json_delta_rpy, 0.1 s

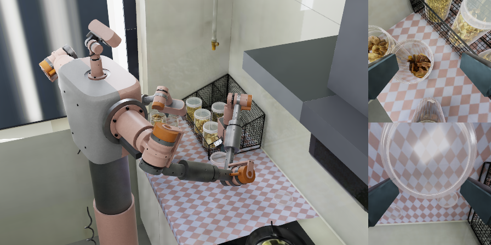R 470 -186 168, 0 0 -100, 32 95 0, 76. L 469 200 171, 46 33 -83, 58 -82 -1, 78. Camera -549 -1267 1354, 49 67 -56, 81 -59 0

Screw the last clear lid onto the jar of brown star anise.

{"right": {"grip": 0.90}, "left": {"position": {"x": -10.5, "y": -0.5, "z": -5.3}, "rotation": {"roll": 0.1, "pitch": 0.1, "yaw": 1.7}}}
